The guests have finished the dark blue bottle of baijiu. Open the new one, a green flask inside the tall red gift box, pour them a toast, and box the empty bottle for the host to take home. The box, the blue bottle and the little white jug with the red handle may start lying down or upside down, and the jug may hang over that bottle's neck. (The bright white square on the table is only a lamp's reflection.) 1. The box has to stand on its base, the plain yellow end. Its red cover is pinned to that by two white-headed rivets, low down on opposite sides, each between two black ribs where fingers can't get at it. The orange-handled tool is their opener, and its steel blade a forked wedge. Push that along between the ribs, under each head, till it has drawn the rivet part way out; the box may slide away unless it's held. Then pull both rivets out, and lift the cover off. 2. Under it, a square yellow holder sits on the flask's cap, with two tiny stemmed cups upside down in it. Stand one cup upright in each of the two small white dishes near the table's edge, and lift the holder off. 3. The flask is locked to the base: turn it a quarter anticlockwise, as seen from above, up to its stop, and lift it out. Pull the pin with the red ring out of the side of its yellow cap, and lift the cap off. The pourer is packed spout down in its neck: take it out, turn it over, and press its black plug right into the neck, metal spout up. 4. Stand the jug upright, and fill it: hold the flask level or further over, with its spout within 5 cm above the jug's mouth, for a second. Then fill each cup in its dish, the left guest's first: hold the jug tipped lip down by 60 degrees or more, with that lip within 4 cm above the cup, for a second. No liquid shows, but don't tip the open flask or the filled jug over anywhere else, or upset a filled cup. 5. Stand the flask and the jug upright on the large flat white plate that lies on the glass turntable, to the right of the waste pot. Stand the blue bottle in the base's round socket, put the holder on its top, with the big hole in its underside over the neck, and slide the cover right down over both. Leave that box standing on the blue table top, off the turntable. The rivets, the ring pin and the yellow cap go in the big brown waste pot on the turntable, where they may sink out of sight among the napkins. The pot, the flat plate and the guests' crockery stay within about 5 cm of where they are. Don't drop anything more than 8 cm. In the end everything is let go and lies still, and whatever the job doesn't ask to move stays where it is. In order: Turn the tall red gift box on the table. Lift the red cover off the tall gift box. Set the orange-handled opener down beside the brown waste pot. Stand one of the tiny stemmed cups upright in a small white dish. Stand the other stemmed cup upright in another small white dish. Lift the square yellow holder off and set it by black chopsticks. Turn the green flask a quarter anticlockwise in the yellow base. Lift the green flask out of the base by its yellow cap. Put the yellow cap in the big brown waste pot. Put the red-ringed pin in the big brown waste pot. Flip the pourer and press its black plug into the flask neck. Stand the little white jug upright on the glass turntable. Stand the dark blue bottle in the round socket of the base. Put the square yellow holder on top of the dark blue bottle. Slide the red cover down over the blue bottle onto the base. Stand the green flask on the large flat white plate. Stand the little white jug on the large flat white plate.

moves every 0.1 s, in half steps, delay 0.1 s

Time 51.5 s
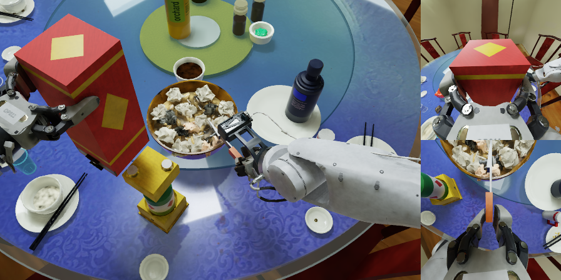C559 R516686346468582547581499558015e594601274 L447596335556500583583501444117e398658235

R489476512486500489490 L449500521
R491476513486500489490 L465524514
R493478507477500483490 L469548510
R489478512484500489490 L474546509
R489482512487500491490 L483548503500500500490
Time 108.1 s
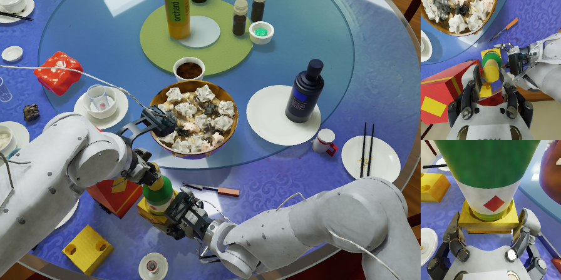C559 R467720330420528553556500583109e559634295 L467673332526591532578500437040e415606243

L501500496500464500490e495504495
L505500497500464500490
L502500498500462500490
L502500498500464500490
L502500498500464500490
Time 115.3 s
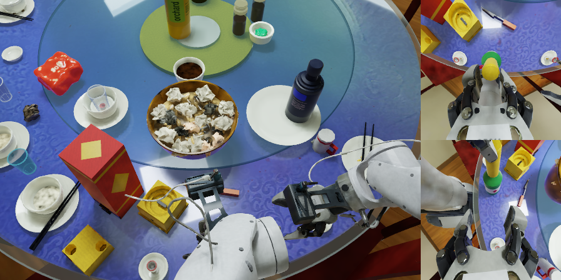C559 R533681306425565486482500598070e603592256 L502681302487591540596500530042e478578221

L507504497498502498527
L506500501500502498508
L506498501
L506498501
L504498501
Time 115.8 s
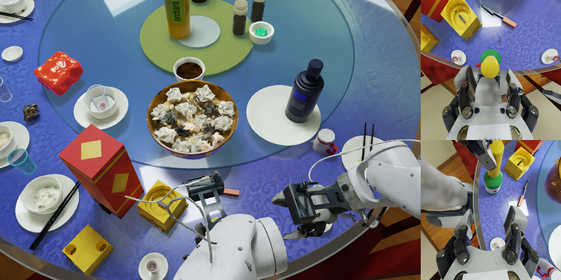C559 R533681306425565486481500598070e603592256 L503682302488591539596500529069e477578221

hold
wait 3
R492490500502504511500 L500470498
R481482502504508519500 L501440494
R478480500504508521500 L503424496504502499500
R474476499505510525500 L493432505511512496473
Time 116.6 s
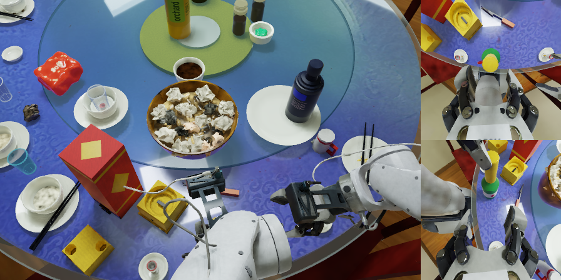C559 R530678307418557491485495599070e606593255 L503673301489591540596500528069e473577217

R471472501506512530500 L483442513518520493473
R474478497506508522500 L473454515520524492482
R476482497508506512500 L468460516522526490500
R478488498510502500500 L466466516522526490500
R480494496512498492500 L467470514520526490500
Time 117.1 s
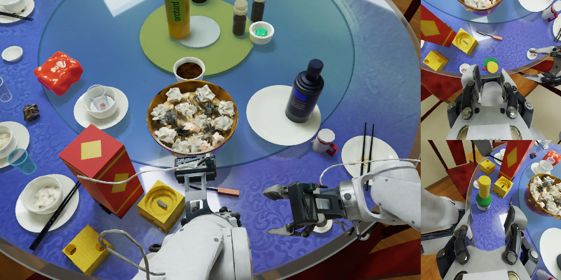C559 R524672308410545501494486599070e608593253 L497659306507581558599490503042e457576208

R484504497514496482500 L470476517520528490500e413516485
R488508498513494474500 L472482519520528490500e414520492
R490508498512492470500 L476496518518528489500
R490506500512492470500 L476504520518528489500
R480500496507494477500 L478514520516528489500
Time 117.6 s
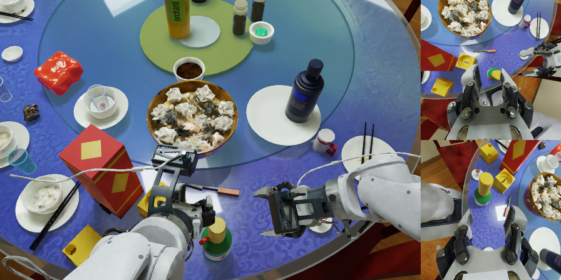C559 R521674307422563502484478596070e599589249 L492654311531567568595485472042e438581206

R473494493499494484500 L480522521514528489500
R464486485487496493500e474498507 L480532519514528489500
R455480481477498502500e482502517 L482538517516528489500
R450476476472500509500 L485546505516526489500e438542539
R448476476469502510500 L485550495514526489500e434548534
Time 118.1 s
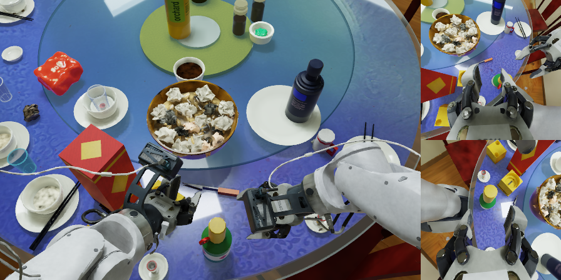C559 R511669303424564491481492598070e591588248 L489660316555551567581486443042e424588212

R470488486481500504500 L488556479515528487500
R492500498e513506517 L487560471517526487500
Re528506515 L490564459515522487500
L491564453515522487500
L493548462508514489500
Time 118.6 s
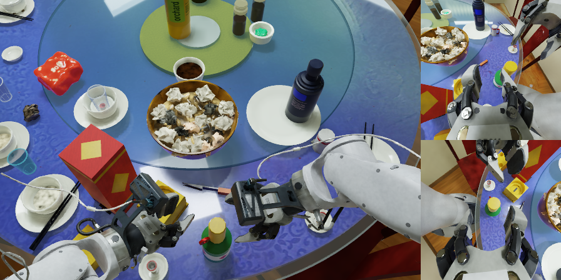C559 R507668301423562485481500598070e591588252 L487672309574534558564491424042e411600218

L493548464508512491500
Re524506511 L496546458514516490500e460560505
Re530508514 L491548462510514490500e463562503
L494530480503506494500
L495524485503504496500
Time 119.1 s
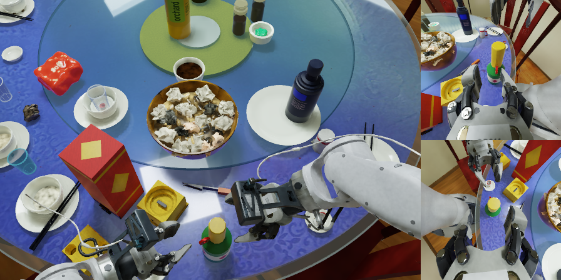C559 R507668301423562485481500598070e594589253 L486683299584522550552495415042e401614220

L498524481507508495500
Re530510514 L495526483505506495500
Re536512515 L494520487505504497500
L496516489505504497500
L498514491
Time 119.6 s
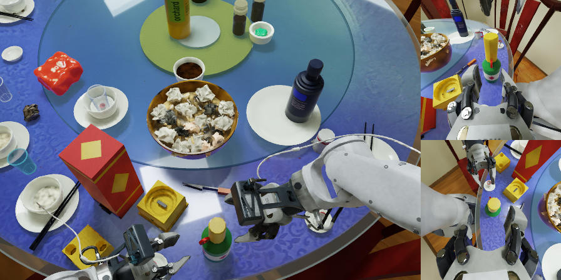C559 R507668301423562485481500598070e597591255 L486687294588516545546499411042e399619221

L497512493502502498500
Re530512514 L498510491502504498500
Re533514517 L497512493502504498500
L497510493
L498508498
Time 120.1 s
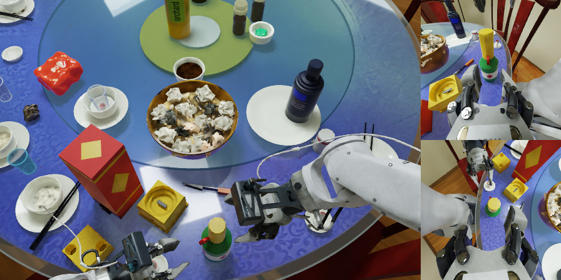C559 R507668301423562485481500598070e600592256 L486690292589514543543500410042e398621222

L498504500
hold
hold
hold
hold
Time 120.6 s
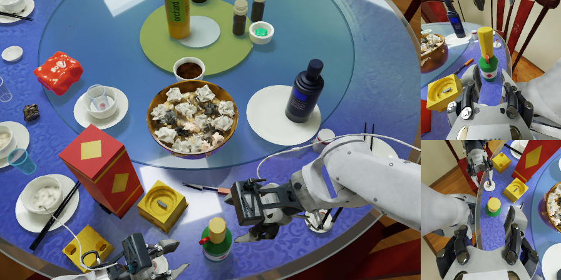C559 R507668301423562485481500598070e601592257 L486690292589514543543500410042e398622224

hold
hold
R493530505 L519510518
R486556510 L535518531502498498500
R487554504 L536518523500498500500
R486544499e504522542 L530512514
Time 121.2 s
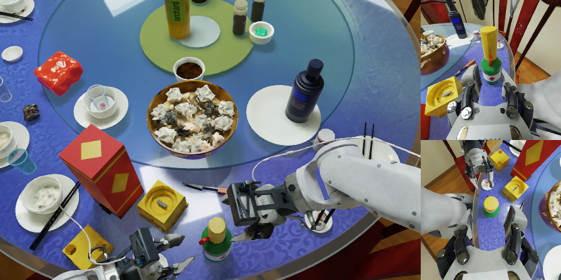C559 R506674303423562486482499598070e600594261 L489692296588513545545501411042e399623229

R484538499e505522538 L524506511
R484534497 L521506508
R488528498 L515506507
R488522498 L513506505
R488514498 L511504504
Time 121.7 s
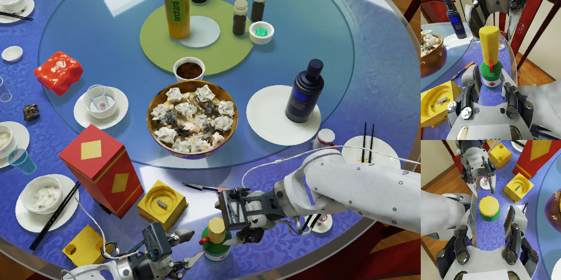C559 R502683303423562486482500598070e599598269 L494693299588513545546501411042e401624235

R488510498 L511504504e499510506
R488508498 L509504504e499510506
R490508498 L509500504
R490508498e500508510 L509502504
R490508498 L510502502
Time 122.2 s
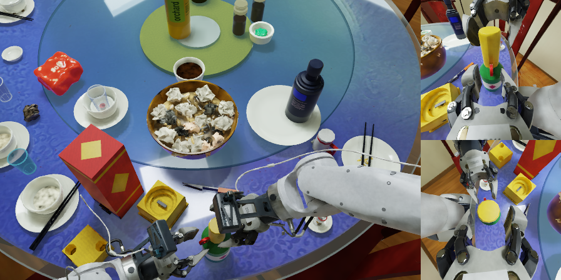C559 R499685303423562486481500598070e597599271 L496694300588513545545501411042e401625237

R494504499500500502460 L506502501500500500460
R498502500500500502460 L502502500500500500460
R500500498500500502460 L502502498498500500472
R500500498500500500460 L502502498498500500492
R500500498500500500460 L502502498500500500495
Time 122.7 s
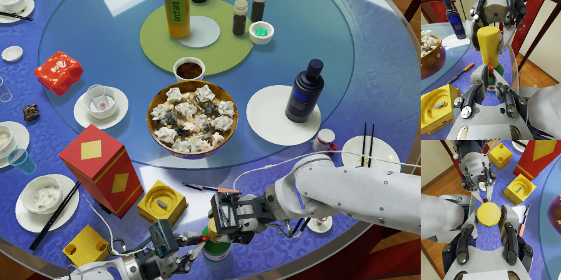C559 R499686303422561486482500598041e598600273 L497694301588513546546500411006e402625238

R500500498500500500460 L502502498500500500495
L502500498500502500495
hold
hold
hold
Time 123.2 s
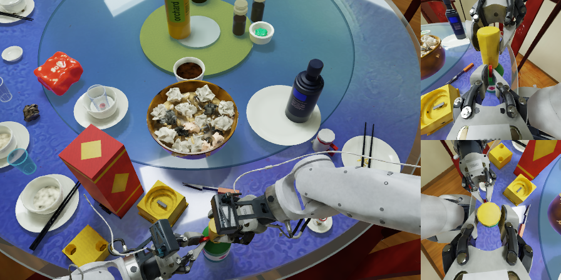C559 R499686303422561486482500598041e598600272 L497694300588513545545501411006e402625238

hold
L498500500
hold
L493500497
L485500493
L470500486
L461502482
L455502479
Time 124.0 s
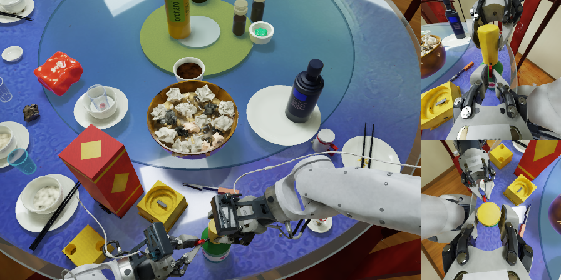C559 R498686302422561485482500598041e598600272 L493694298589513544544501410006e400625234

L455500479e476514436
R500504502 L448500494498492502495e477516430
R502510500 L443496509497486504495
R502510498 L441494529497482507495
R504510499 L442492546496478511495
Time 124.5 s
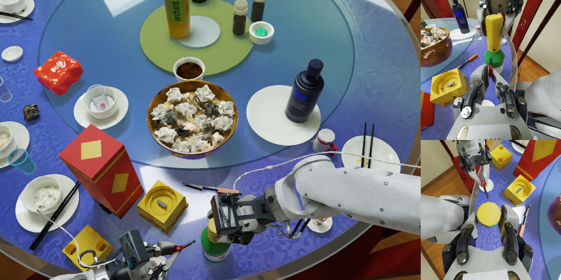C559 R498686303422561486482499598041e598600273 L480695297585518550551500414006e396627220

R505510497 L448490547496480511495
R505510497 L463480552495482513495e502490480
R504510499 L472474562495480515495e505482493
R504510499 L483468556498484512495
R504510499 L500466551495490515495
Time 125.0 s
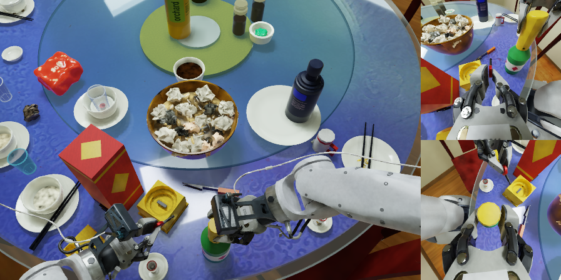C559 R498686303422560486482499598041e598600273 L470692310573530562564502423006e397623216

R504510499 L509462557495490517495
R504510499 L517454562496492520495
R504510499 L511470539498494512495
R504510499 L511468539498494512495e517478519
R504510499 L511468551493490515495e525470529
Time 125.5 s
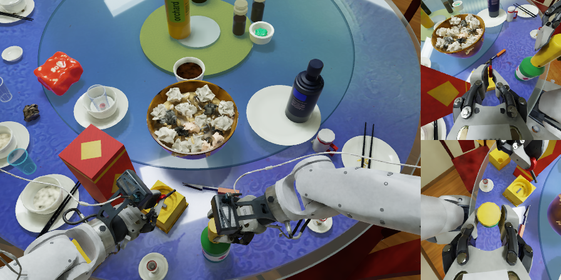C559 R498686303422560486482499598041e598600272 L472684323561545565571506430006e403612224

R504510499 L516454564497492518495
R504510499 L512468543498496512495
R502476498 L514460556495492515495
R502442498 L515450580490484522495
R497426504 L520446587493488523495
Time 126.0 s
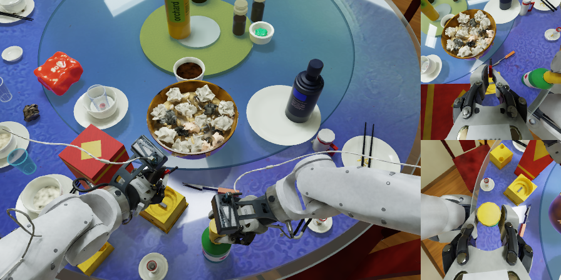C559 R499681302422561485482501598041e598599270 L475675338547559566576513436006e413603233

R497434504 L515462578493492517495e550484557
R500446502e516494481 L508478567491492513495e537500552
R497446506e519498487 L507488569490492508495
R494440509504498503490 L504498572487492506495
R494446511506498503490 L499502569487492504495
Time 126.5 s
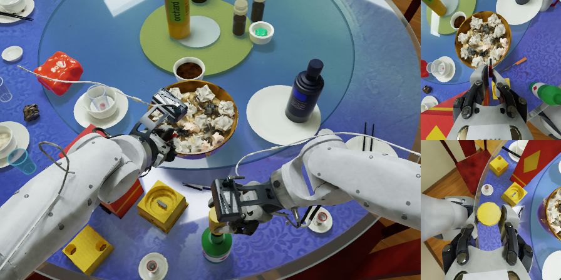C559 R499667303422561486482500598041e601596265 L477670356534570563578515440006e426600248

R492458533512500502490 L495512566487494502495
R490468551516498503490e510516524 L493524568486494499495e526546564
R488470561517498505490e512524535 L493530570484494497495e526558568
R491480537507500505490 L498518544493496497495
R490484539509500504490 L496518544493496497495
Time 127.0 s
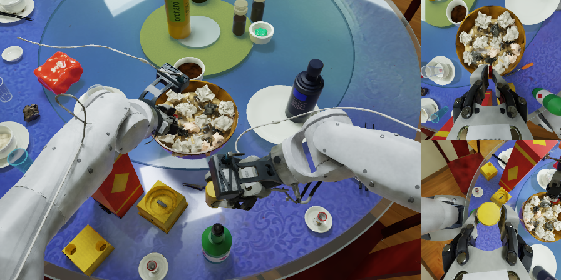C559 R497658314421560492482488598041e602598268 L477676370532577555581509442006e436609263

R489486557516498503490 L492526553487496495495
R486482571520498504490e498528540 L490534563487494495495
R490490543512498502490e506524532 L492522543493496497495
R492494543511498504490 L495522526
R495500560518496503490 L495528517498498498495
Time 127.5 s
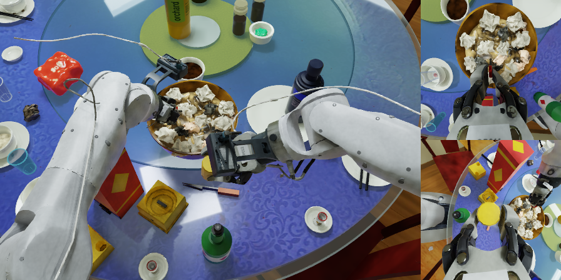C559 R495656327420560499480474594041e601602274 L475682380532581549582502443006e443620272

R494500574520498504490 L498538512
R495500546512498502490 L498524508
R496506544512498500490 L499508504498498500528
R499510559518496499490 L497498504500498500528
R499516571520498502490 L500498502500500500521
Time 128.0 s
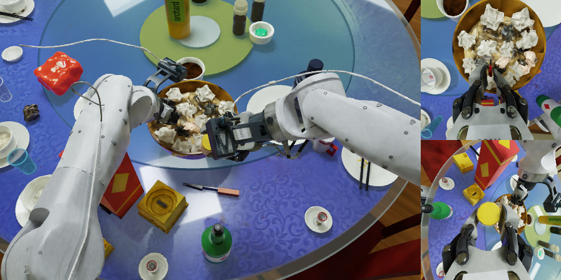C559 R495657341420559506478461589041e599607280 L475687382532582548582500443020e445624275

R497510546512498502490
R498514544512498500490
R497518558520496502490
R499526569522496502490
R498518540512498500490
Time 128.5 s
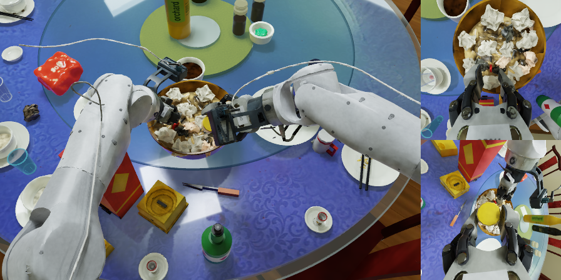C559 R495661358419557515476444579041e595614287 L475687382532582548582501443033e444624274

R496518540512498500490 L493474493
R496524554520496502490 L487448483
R498538565522496502490 L481430482e468468476
R498542561522496502490 L477436473e459468470
R498546561524496503490 L476442467
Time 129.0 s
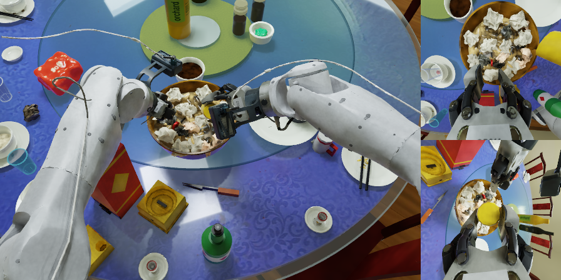C559 R494667372418552522474431567041e591622293 L472676378532582547582500443033e440619270

R499548559524496503490 L468444463
R498548555522496502490 L466446463
R499544549518496501490 L470452468
R498538540516496501490 L477460473
R499530535512498502490 L482470478
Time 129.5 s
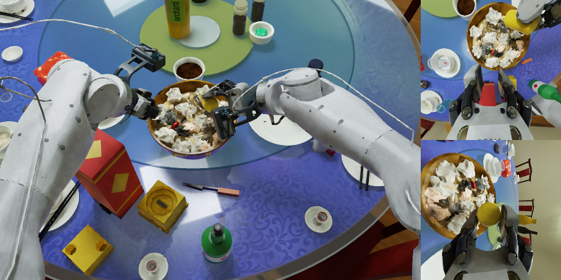C559 R494677385415545529473418551041e585631298 L464664370532582548582500443033e432612263

R500522522508498502490 L487478485
R500522512 L493490493
R499522506 L496498497
R499522504502500500490
R499518504
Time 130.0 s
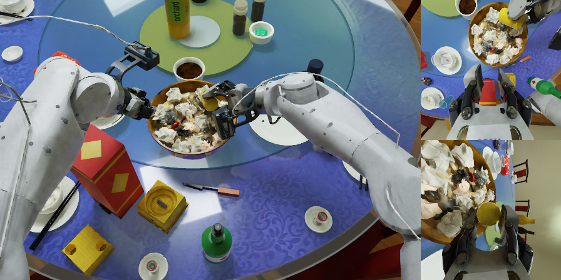C559 R494682389415543530474415547041e582637300 L463662368532582548582500443033e430610260

R500518502e486502499
R500516502502500500490e486500499
R502516502
R502514502
R498510500
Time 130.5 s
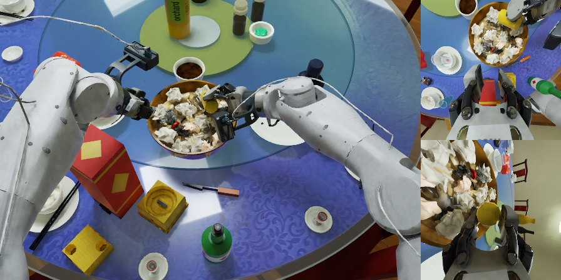C559 R494685390415542531474415546041e581637300 L463662368532582548582500443033e430610260

R498506500500498498528
R498502500500498500528
R500502500500500500524
R500504498500500500507
hold
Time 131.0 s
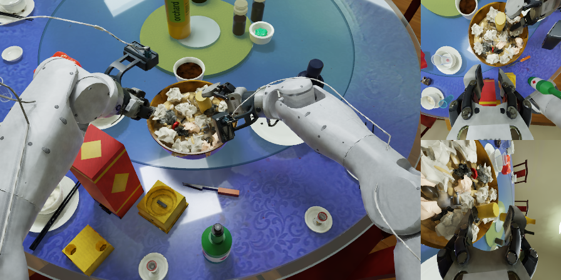C559 R494686390415542530474415545068e580638301 L463662368532582548582500443033e430610260

hold
hold
hold
hold
hold
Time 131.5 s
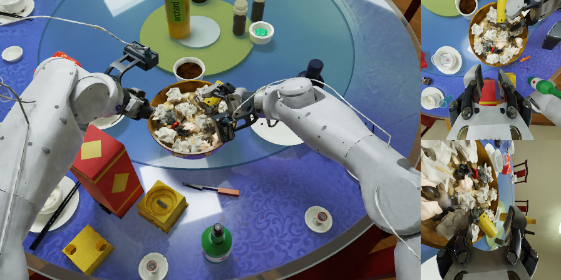C559 R494686390415542530474415545068e580638301 L463662368532582548582500443033e430610260

hold
hold
hold
hold
R509478506491512506472
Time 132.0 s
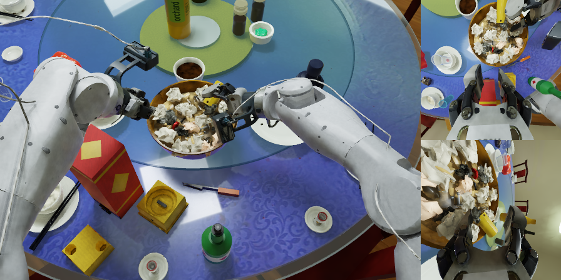C559 R494686390415542530474415545068e581638301 L463662368532582548582500443033e430610260

R519458510483524515472
R523448517482528519482
R523458517482528519500
R525472529480528519500
R527482540480526519500
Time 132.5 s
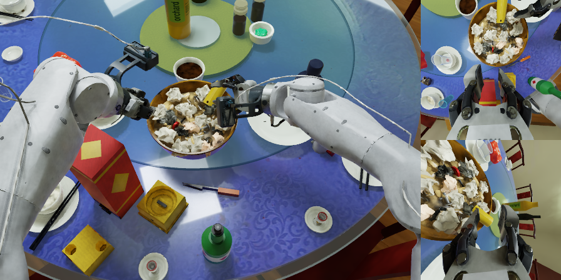C559 R500676395418536545500422562041e588634299 L463662368532582548582500443033e430610260

R531494551482528517500
R536500558482530517500
R534502557480528519500
R536502558480528519500e480522506
R532506557482528519500e474520507
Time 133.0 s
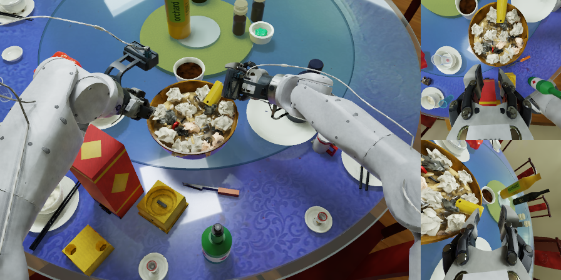C559 R508675409426531559530437571041e587639301 L463662368532582548582500443033e430610260

R530512555483528515500
R524532545483528515500
R511540537483526515500
R499556524483522515500
R495558517485522513500
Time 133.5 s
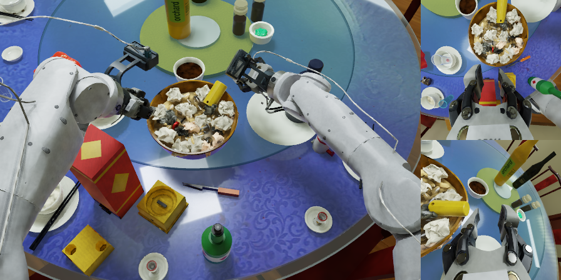C559 R513683420437531571555454569041e582645302 L463662368532582548582500443033e430610260

R488546500490514508500
R479524484495506505500
R475508473e503468496
R476500467e503460494
R478498467
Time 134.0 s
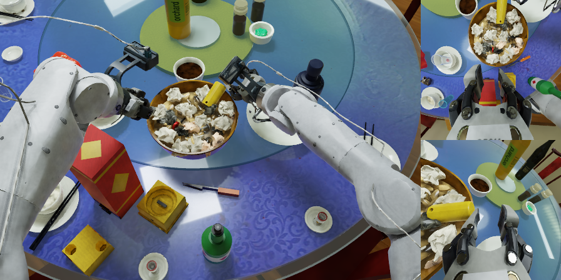C559 R510689417441532574563461567041e581646302 L463662368532582548582500443033e430610260

R477498469
R485496481
R494470491
R500442498
R498450502e496468491
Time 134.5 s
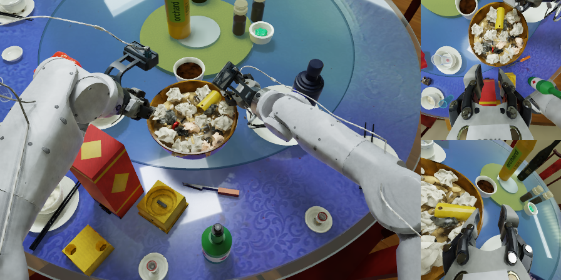C559 R507686412441533574562460567041e583640301 L463662368532582548582500443033e430610260

R498480500e491484496
hold
hold
hold
hold
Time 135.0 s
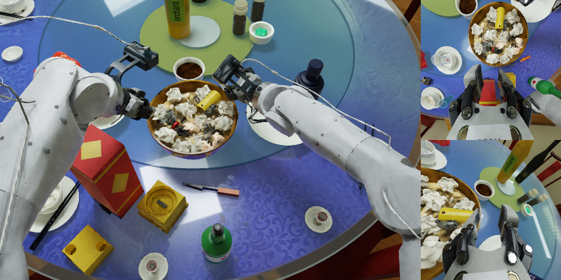C559 R507682412441533574562460567041e583635300 L463662368532582548582500443033e429609259

R497496471493498495500 L507498483500496490505
R495492440488496489500 L513496464501494482505
R494484427486494487500 L515496454502494480500
R496490448489496492500 L514496468501498486500
R498490449491496492500 L516496469499498485500
R498494436486496487500 L517494463500494480500
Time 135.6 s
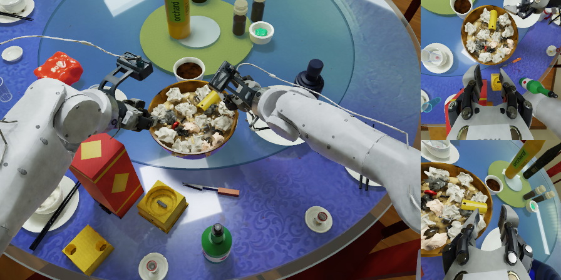C559 R506680398442545568556462573041e587625295 L466661360542576550584488447037e421609251

R496488426486496487500 L517496456502494478500e451514458
R495488450491496492500 L512498468501496486500e465516471
R496490448489496492500 L514496468501498486500
R498492436486496489500 L517496463503496482500
R492486425486494487500 L515496456504494478500
